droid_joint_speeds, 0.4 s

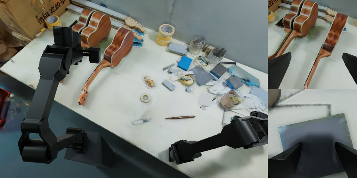R joints -72 112 69 -32 -18 -50, 170 -593 18, 36 -15 -92, -35 -94 1, 56. L joints 1 69 74 -44 0 1, 352 238 289, 77 2 -63, 2 -100 -1, 86. Camera -102 -23 828, 47 3 -88, 10 -99 2

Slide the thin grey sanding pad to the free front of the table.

[-0.11, 0.17, 0.29, -0.31, 0.05, -0.38, 0.34, 0.00, 0.00, 0.00, 0.00, 0.00, 0.00, 0.00]
